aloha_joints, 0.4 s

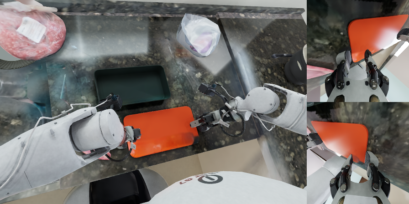R joints 17 -8 -45 -116 30 11 42, 264 -242 24, 0 52 -85, 1 -85 -52, 37. L joints 36 -49 -8 -115 -30 47 -25, 263 2 24, 0 -52 -85, 1 -85 52, 37. Camera 176 172 710, 26 -36 -90, -23 -92 30
[0.628, -0.861, -0.142, -2.004, -0.516, 0.826, -0.444, 0.31, 0.299, -0.141, -0.787, -2.023, 0.519, 0.194, 0.736, 0.31]

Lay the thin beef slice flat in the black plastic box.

[0.604, -0.820, -0.119, -2.020, -0.534, 0.792, -0.444, 0.30, 0.306, -0.115, -0.787, -2.003, 0.503, 0.163, 0.768, 0.30]
